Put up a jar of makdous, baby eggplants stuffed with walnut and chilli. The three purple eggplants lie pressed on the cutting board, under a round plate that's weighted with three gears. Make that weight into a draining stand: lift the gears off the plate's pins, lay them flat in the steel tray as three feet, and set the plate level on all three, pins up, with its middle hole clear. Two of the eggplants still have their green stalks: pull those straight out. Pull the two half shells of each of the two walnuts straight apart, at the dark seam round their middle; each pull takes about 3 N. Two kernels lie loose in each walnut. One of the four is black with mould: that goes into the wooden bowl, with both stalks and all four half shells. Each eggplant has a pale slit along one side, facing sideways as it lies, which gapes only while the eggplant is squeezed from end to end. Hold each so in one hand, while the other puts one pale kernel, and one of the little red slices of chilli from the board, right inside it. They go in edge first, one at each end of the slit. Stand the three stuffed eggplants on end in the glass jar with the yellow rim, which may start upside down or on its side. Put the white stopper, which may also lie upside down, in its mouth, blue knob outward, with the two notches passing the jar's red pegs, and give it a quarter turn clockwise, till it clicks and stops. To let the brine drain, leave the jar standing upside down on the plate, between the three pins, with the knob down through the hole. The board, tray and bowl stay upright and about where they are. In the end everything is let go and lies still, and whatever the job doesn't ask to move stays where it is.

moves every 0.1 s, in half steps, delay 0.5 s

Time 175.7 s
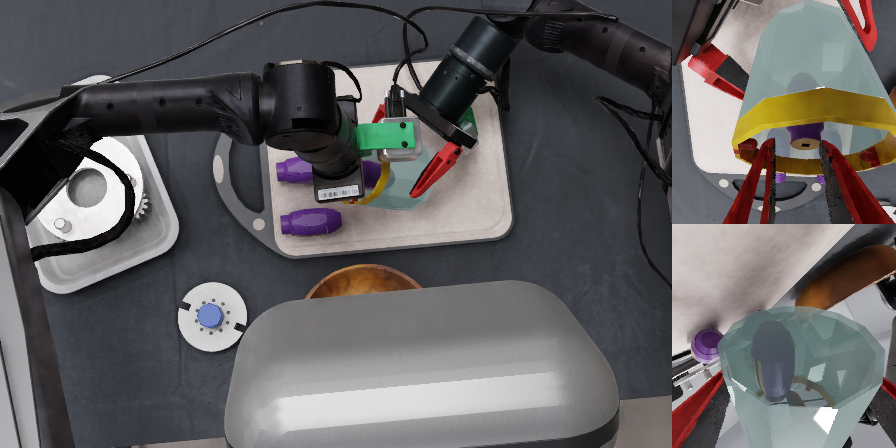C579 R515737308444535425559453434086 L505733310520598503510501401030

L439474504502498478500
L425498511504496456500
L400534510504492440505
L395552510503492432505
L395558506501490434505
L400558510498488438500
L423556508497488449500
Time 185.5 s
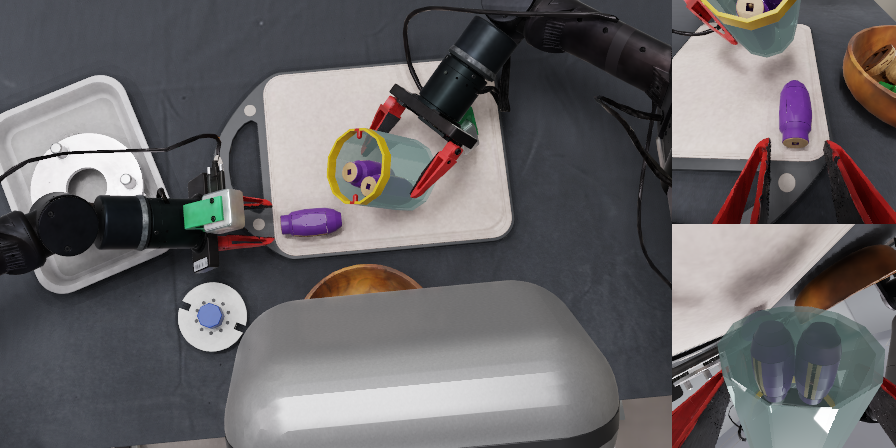C579 R516737308444535425559453434086 L481748295586550509510500401036

L527524495
L520522500
L518520500
L512512497498500500464
L506506499498500500464
L500502498500500500471
L500502498500500500471
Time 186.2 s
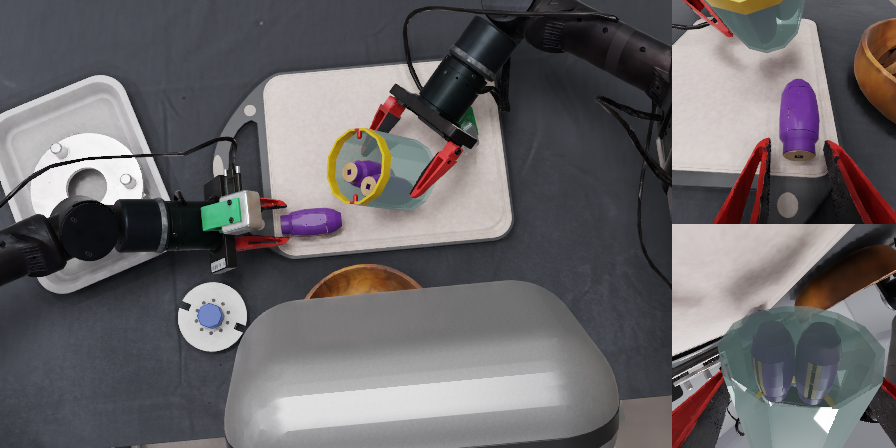C579 R516737308444535425559453434086 L486752296586550511512500401036

L500502498500500500471
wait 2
L500502498500500500514
L500502498500500500510
L480480496500500500507
L460454496
L442440498
L436440502
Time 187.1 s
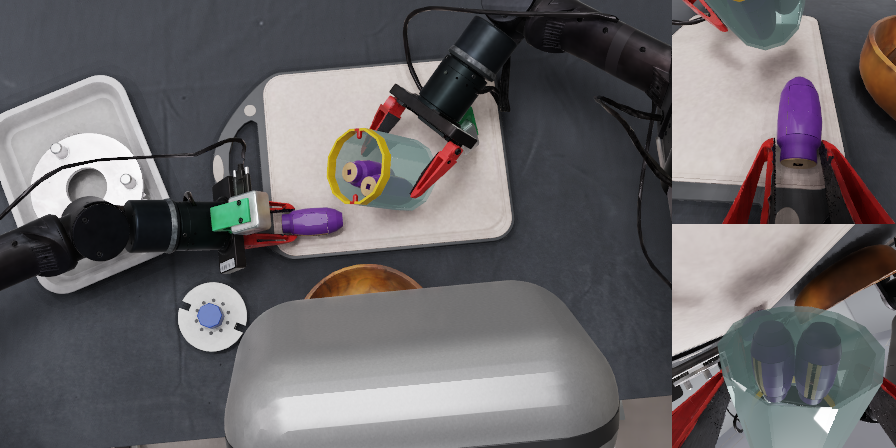C579 R516737308444535425559453434086 L488754296586550511512499401030

L468474503
L500506504
L518518500
L518518498
L508508503
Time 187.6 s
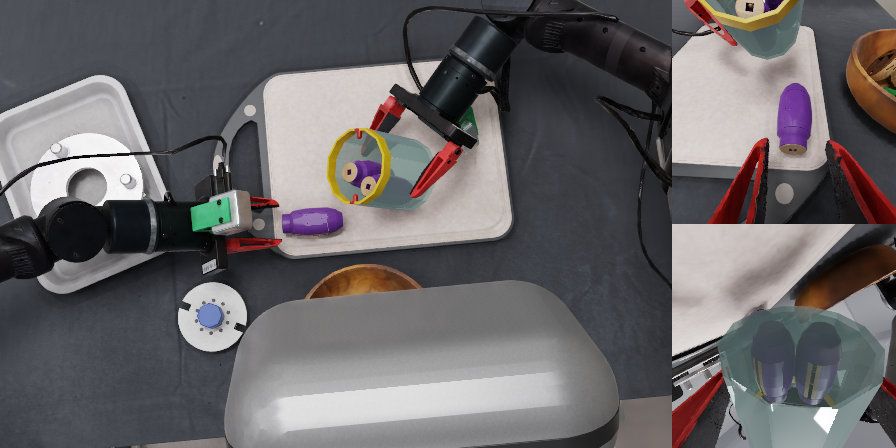C579 R516737308444535425559453434086 L484748295586549511513499401039

hold
hold
hold
L510510503500502500500
L521522506500504500500
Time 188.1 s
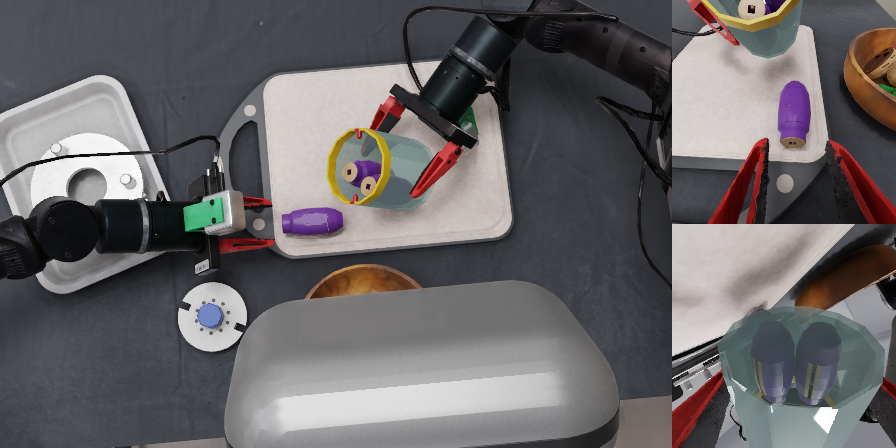C579 R516737308444535425559453434086 L482748295586550511512499401039

L526524503
L526520499
L518518500
L516520500
L512512499500502500462
L506504499500502500462
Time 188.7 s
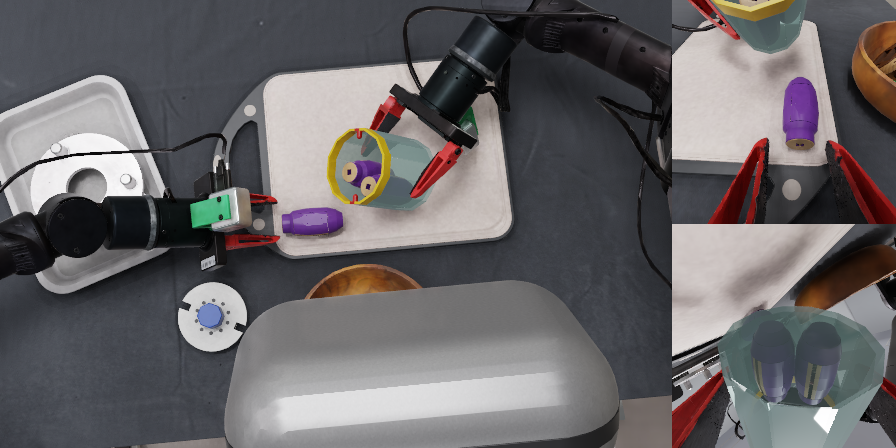C579 R516737308444535425559453434086 L484750296586550510512500401039

L502500500500502500477
L500500500500502500478
L502498500500500500478
L500498500500500500478
hold
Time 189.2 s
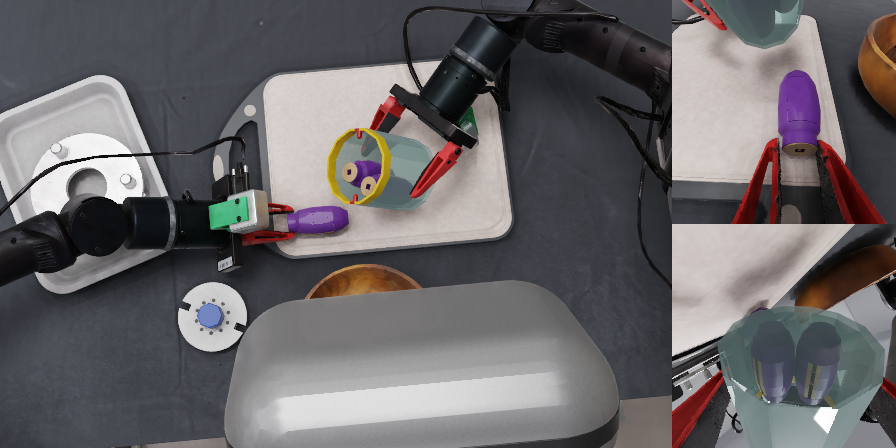C579 R516737308444535425559453434086 L488754296586550509511499401024

L500476500
L500452500
L479426508500500516490
L454416516501500532490
L441396528504502545490
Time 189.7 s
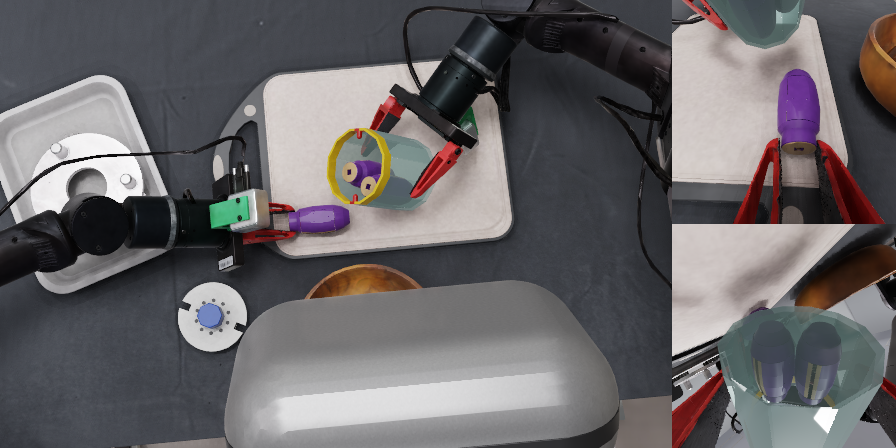C579 R516737308444535425559453434086 L488754297586550509511499401023

L437388532501502552490
L466378539502502559490
L496374542502502560490
L544376541503508553490
L571386537501510548490
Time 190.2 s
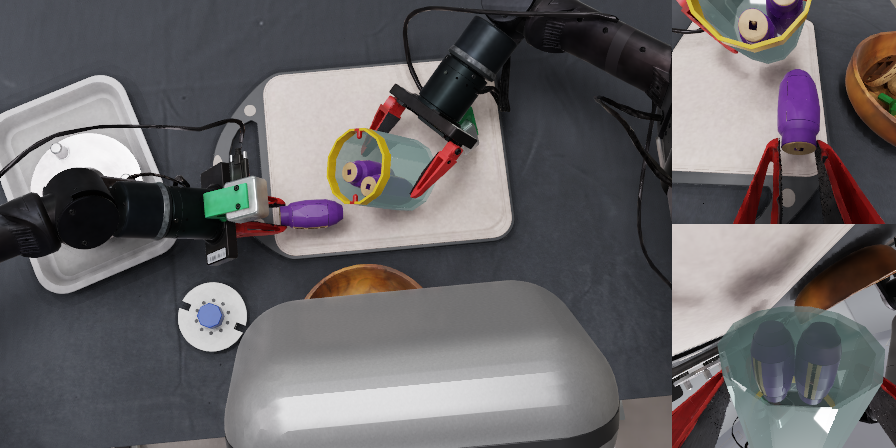C579 R516737308444535425559453434086 L484742297578563506511496401023

L575414530500508540490
L570434525501506532490
L551476513500504518490
L538506506501504506490
L520518500
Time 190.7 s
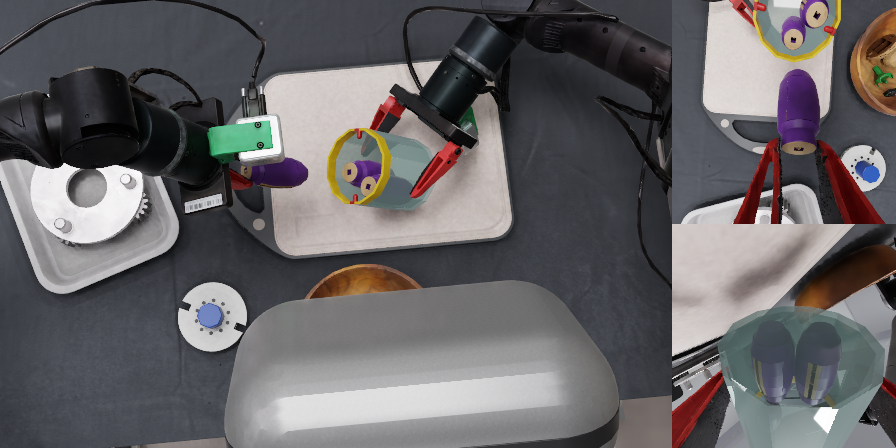C579 R516737308444535425559453434086 L477717304541591504514498401023

L512518501
L506510501
L502504500
hold
hold
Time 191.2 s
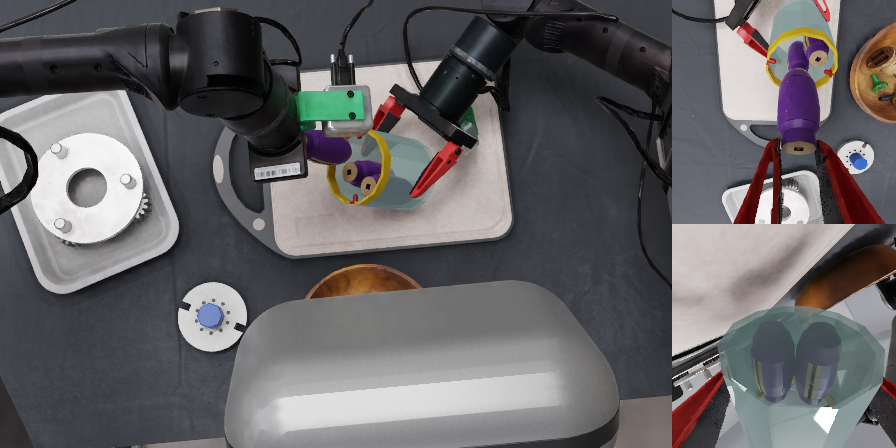C579 R516737308444535425559453434086 L491706308519598502510500400023

L510514501
L520528502
L532540497
L539542496
L540544498
L542544498
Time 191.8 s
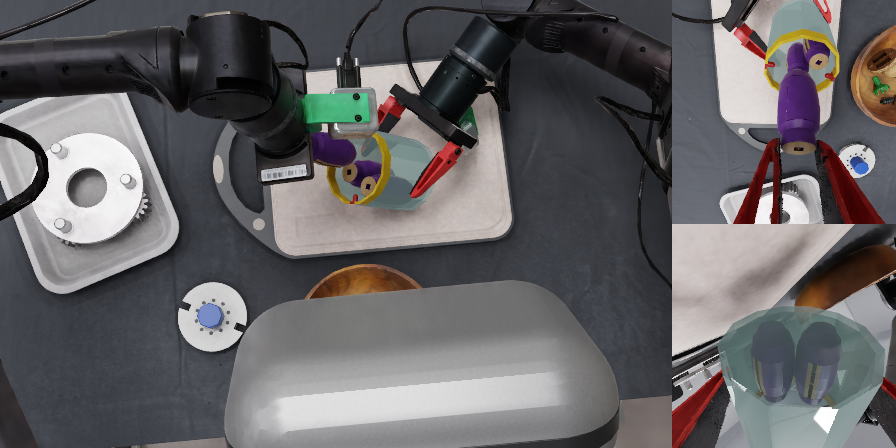C579 R516737308444535425559453434086 L493708309519598502510500401023

L536538498
L532532497
L526528499
L524526498
L517518496498500500514
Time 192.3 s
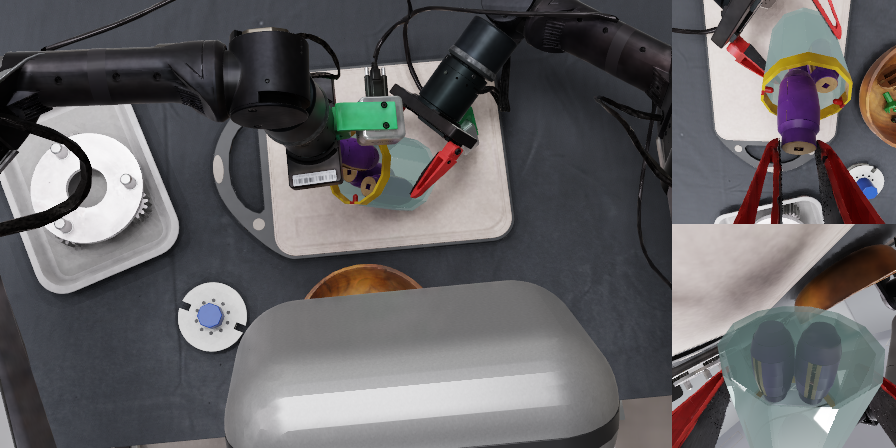C579 R516737308444535425559453434086 L500717310519598502511500401023

L509508495498500500507
L502502496498500500505
hold
hold
hold
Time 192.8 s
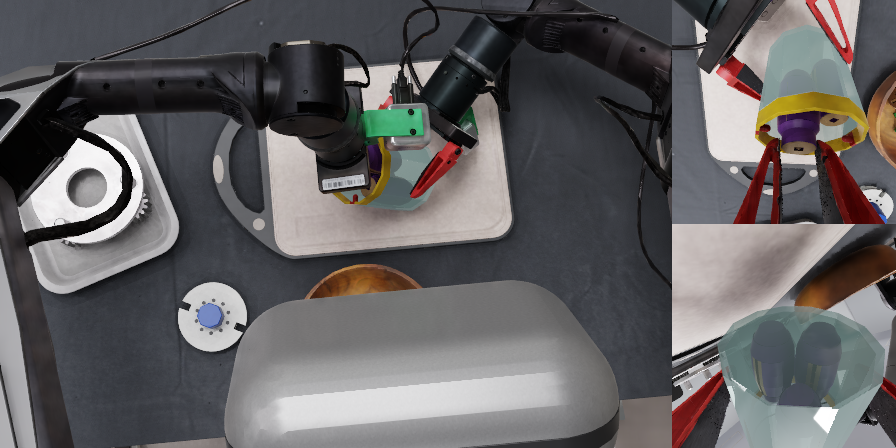C579 R516737308444535425559453434086 L506724310519598503511501401024

hold
hold
L481486492
L463470486500502500500
L434480461502512502500
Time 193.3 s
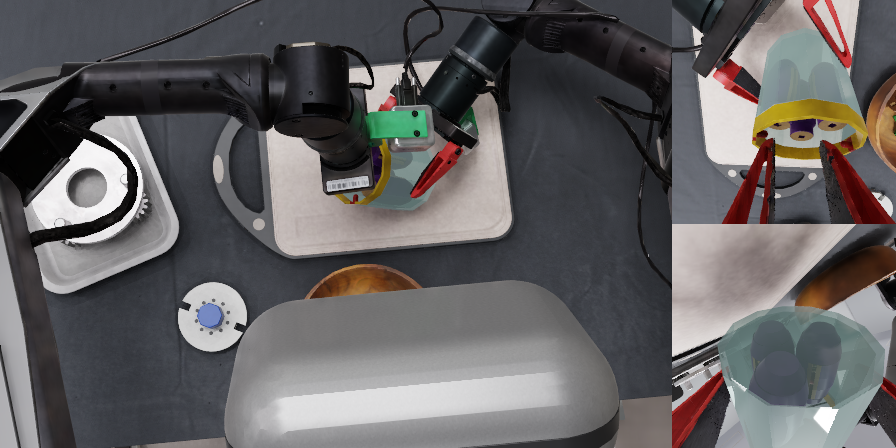C579 R516738308444535425559453434086 L507725310519598502511500401030

L414498439504522504500
R498490500499500514490 L404520416502526504508
R498480500497500528490 L402528412502526504508
R498480500495500530490 L402538412500526504509
R498484498495500528490 L404546412500524504505
R494492495496500516490 L408556414500522504506
R495500493 L412562415498522504500
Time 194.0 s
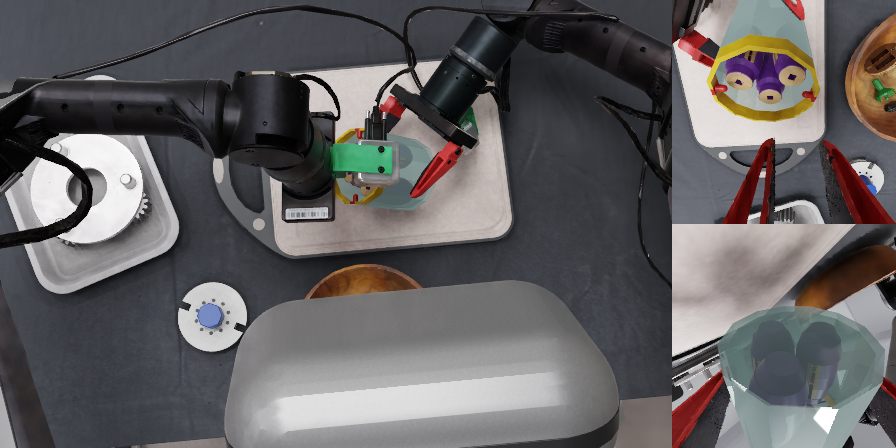C579 R515737308443534425560454434086 L496722299518598500498500400032

R497502494 L423558426498518504505
R498502496 L432550435498514502500
R498502496 L458542462498508502500
L476538481
L494528495
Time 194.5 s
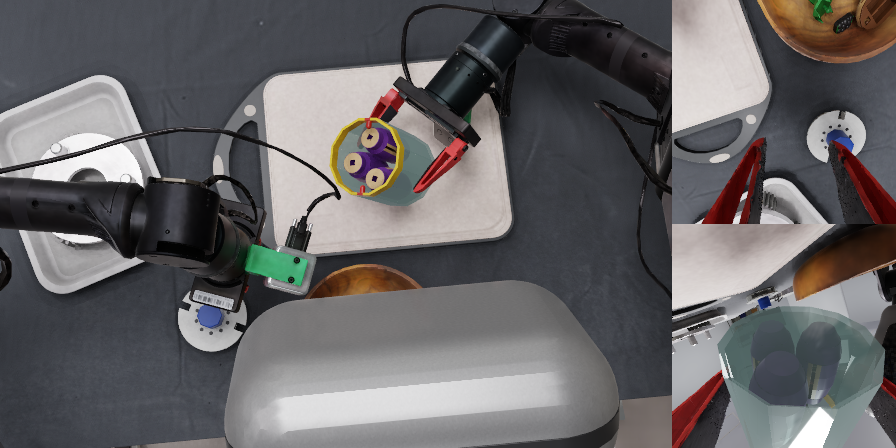C579 R515732309437521425567465435086 L475733278515599497473501404044

L498524498
L498512500
L498504500
hold
hold
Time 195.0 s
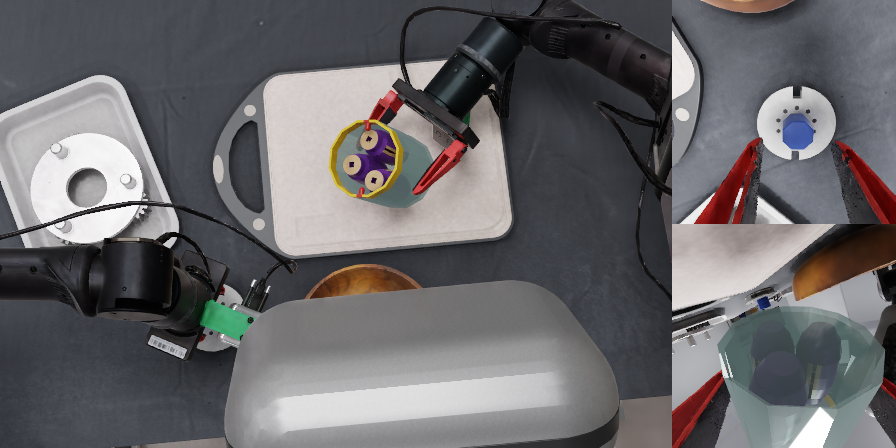C579 R515733308438520425567465435086 L465744268513599494464499407048

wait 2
L496520504
L493540505502498500500
L494546497
L497542494
L498524496498498500460
L498510498498498500460
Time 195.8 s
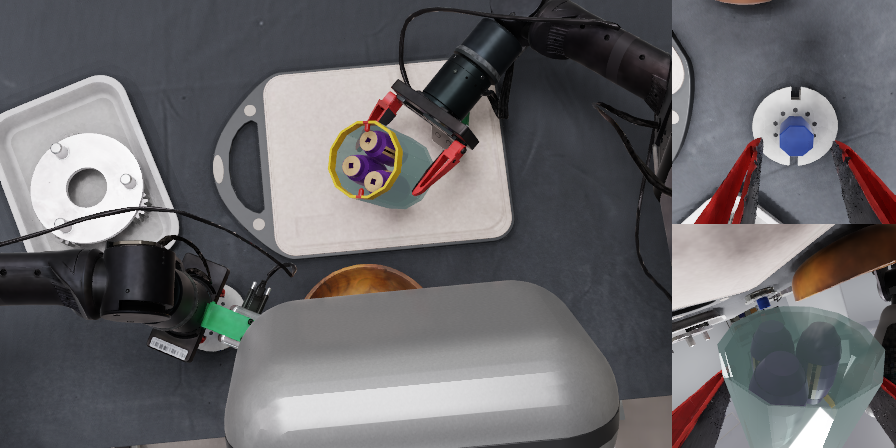C579 R515733308438520424568465435086 L464746268512599495463500407048

L502500498500500498467
L502500500500500498473
L500500500500500500473
L502500500500500500473
L502474500500498498490
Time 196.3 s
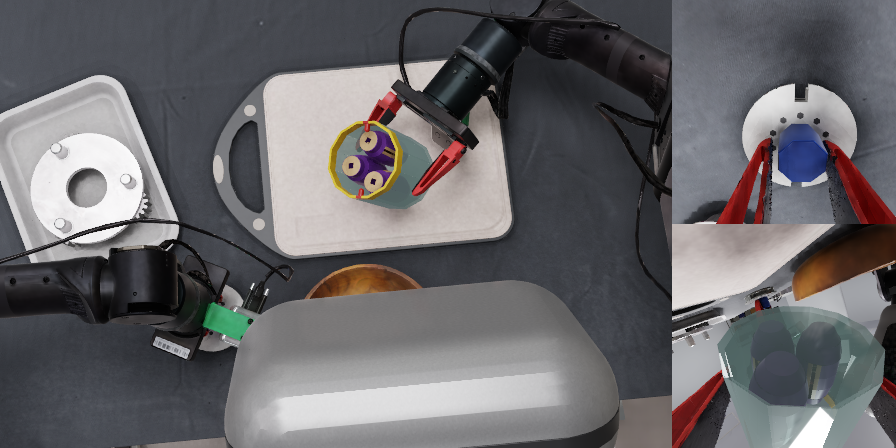C579 R515733308438520424568465435086 L463754268512599495465500406031

L502448502500496498490
L523422528499462490490
L541412552498428482490
L556408568494412475490
L561408570487406471490
L565406575481406468490
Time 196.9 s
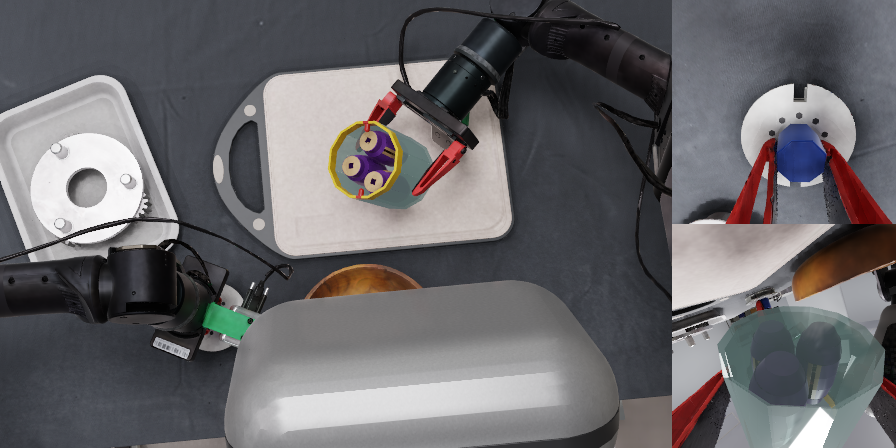C579 R515733308438520424568465435086 L464754268512599495465499406028

L567406575477406466490
L569404573472408463490
L567406571468412463490
L562414566465422464490
L558420560467434465490
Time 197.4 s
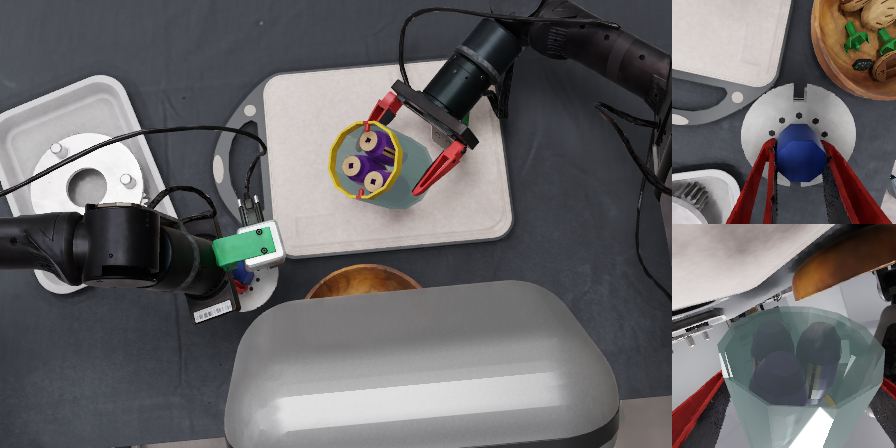C579 R515733308438520424568465435086 L476732280534594502537489408028

L544456543478458476490
L531488529489480487490
L523508514494494495490
L519514508
L512508501
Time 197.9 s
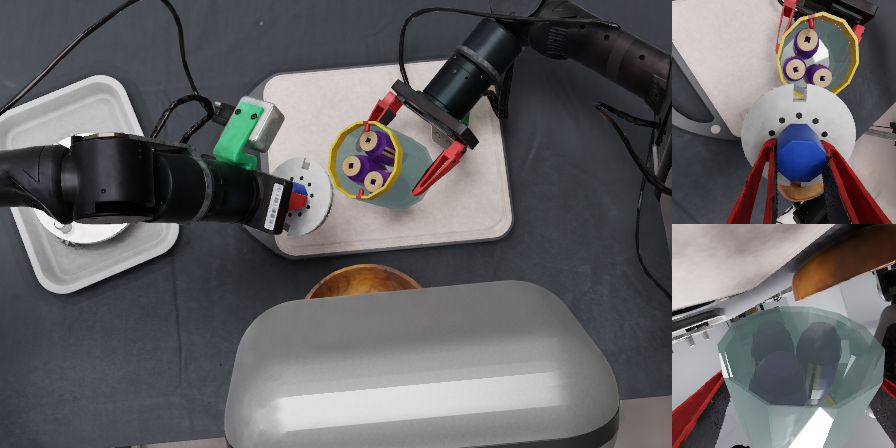C579 R515733308438520424568465435086 L490712295555583513580452464028

L506504499
hold
hold
hold
hold
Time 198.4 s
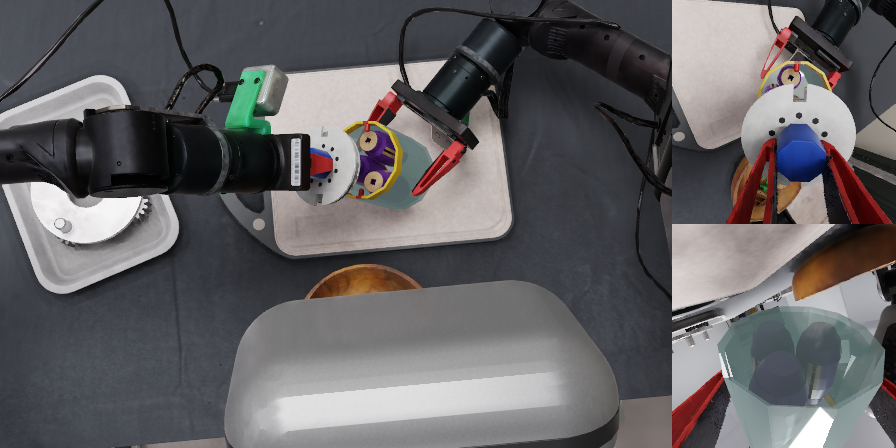C579 R515733308438520424568465435086 L497708303562577516579440488028

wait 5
L513508509
L526516519
L529518515
L523516508
L514516505
L510516505
L506512501
L502504498
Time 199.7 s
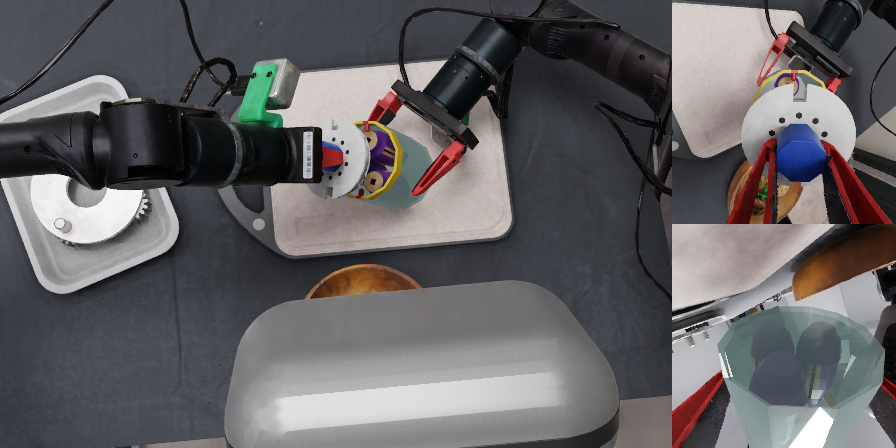C579 R515733308438520424568465435086 L500710305562577516579440487028

hold
hold
hold
L504508502
L507516507
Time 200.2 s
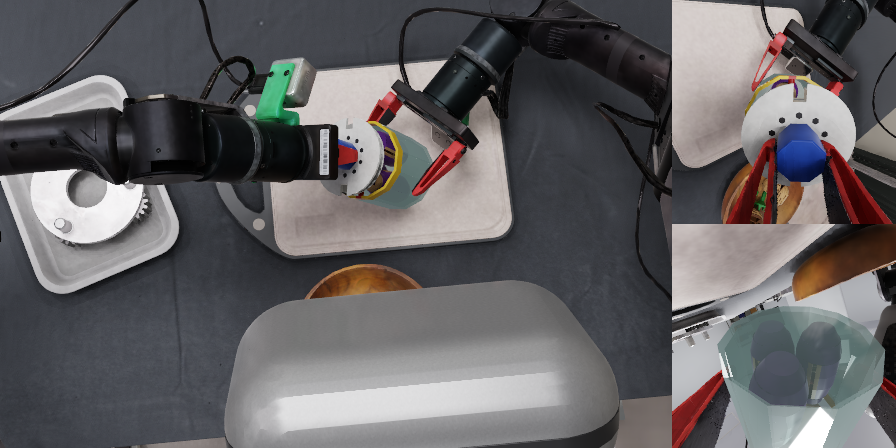C579 R515733308438520424568465435086 L503713306562577516579440487028

L510520505
L510518501
L510516499500500504490
L510514499499500506490
L510510499501498514490
L510506499502498520490
L512504497502500518490
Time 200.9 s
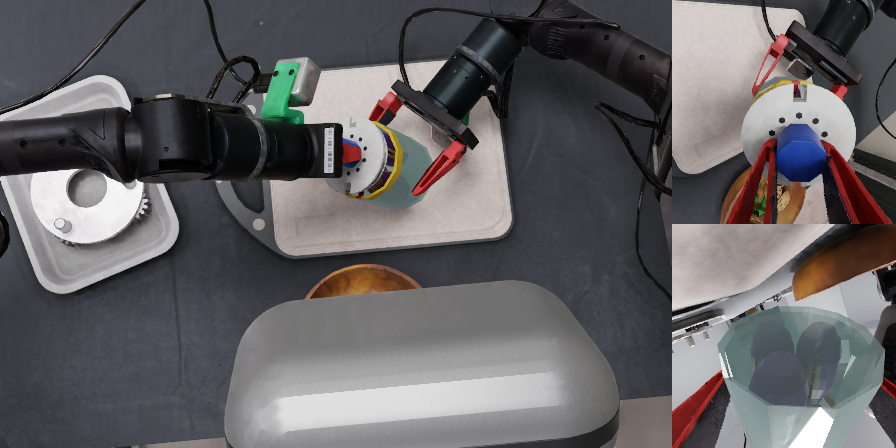C579 R515733308438520424568465435086 L505715307562577516579440487028

L512504499503500514490
L512508499501500506490
L514510501
L506510503
L504508500
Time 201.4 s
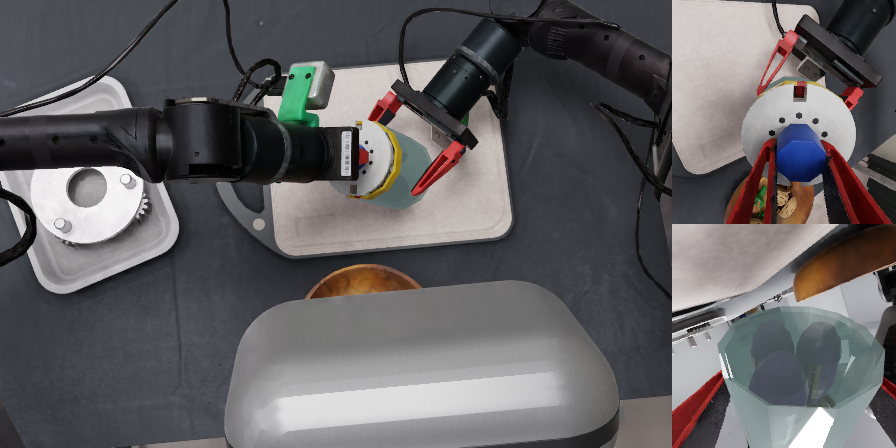C579 R515733308438520425567465435086 L506718308553583517585448488028

R496496500 L502504500
R496494502 L500504500
R496494502 L500504500
R496496500 L502504500
R496496500 L500504500
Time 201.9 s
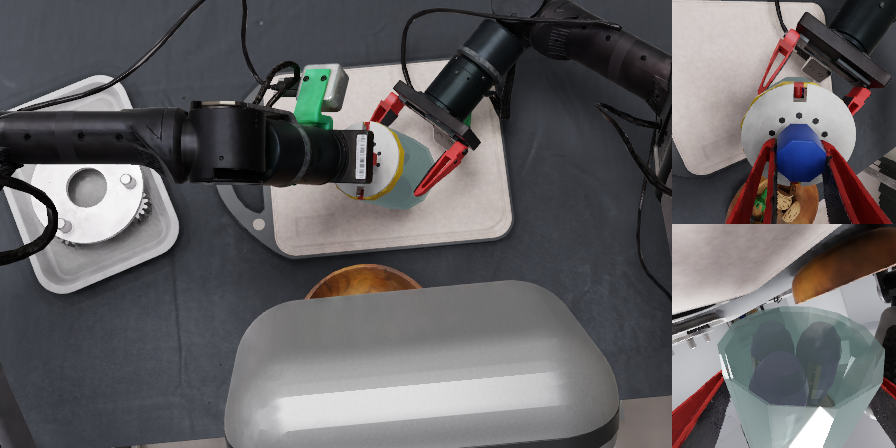C579 R515734308438521425567465435086 L508720307549585518587453487028

R496496500
R496496500
R496496500
R496496500
R496496498
R498496498
R498496498 L502504500512522503490
R498496500 L502504500524546504490
R498494500 L502504500528552503490
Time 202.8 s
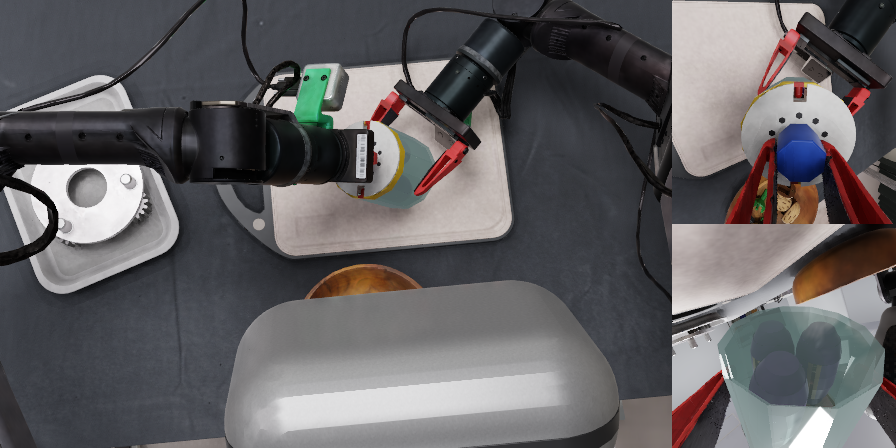C579 R516734308438521425567465435086 L508720308549585518587452488028

R498494500 L498502500528552501490
R498494500 L498502500524542502490
R496494500 L498502500516530502490
R498496500 L498500500520538502490
R498496502 L498500500526548503490
L498500500524542502490
